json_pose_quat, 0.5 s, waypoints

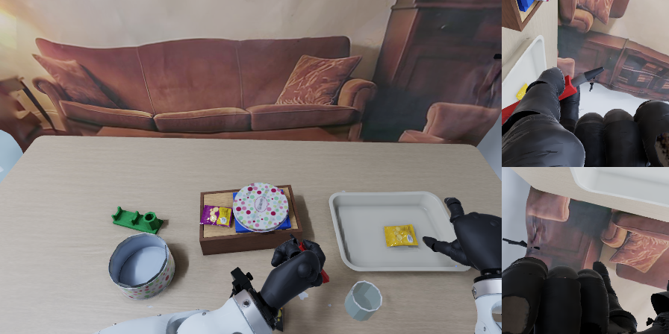R 412 -434 150, 71 27 -65, -68 50 -53, 74, tips -20 -105 198, -14 -196 203, -6 -136 119, 4 -134 105, 26 -135 103. L 366 -118 159, 70 -30 -64, 21 -78 59, 10, tips 23 142 186, 22 163 182, -1 143 106, 14 142 90, 39 133 86. Camera 89 -14 686, 69 0 -73, -1 -100 -1
{"right": {"position": [0.412, -0.434, 0.150], "rotation": [0.409, -0.490, 0.765, -0.088], "gripper": 0.074, "thumb": [-0.020, -0.105, 0.198], "index": [-0.014, -0.196, 0.203], "middle": [-0.006, -0.136, 0.119], "ring": [0.004, -0.134, 0.105], "little": [0.026, -0.135, 0.103]}, "left": {"position": [0.366, -0.118, 0.159], "rotation": [0.254, 0.881, 0.216, 0.336], "gripper": 0.010, "thumb": [0.023, 0.142, 0.186], "index": [0.022, 0.163, 0.182], "middle": [-0.001, 0.143, 0.106], "ring": [0.014, 0.142, 0.090], "little": [0.039, 0.133, 0.086]}}

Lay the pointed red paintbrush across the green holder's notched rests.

{"right": {"position": [0.465, -0.427, 0.092], "rotation": [0.096, -0.669, 0.736, -0.038]}, "left": {"position": [0.424, 0.029, 0.163], "rotation": [0.213, 0.892, 0.350, 0.190], "gripper": 0.000, "thumb": [0.022, 0.142, 0.186]}}
